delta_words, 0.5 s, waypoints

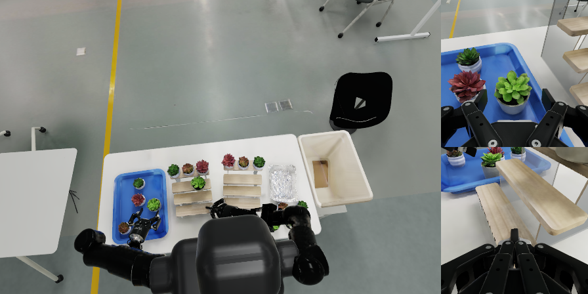R -82 1287 236, -83 49 27, 31 -1 95, 0. L -376 1260 221, 14 51 85, 99 0 -16, 82. Camera 1356, -1 91 41, 100 1 0

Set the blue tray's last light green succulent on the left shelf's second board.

R right 2 down 2 away 1 tipright 1 L right 1 down 53 away 37 ccw 1 open 1
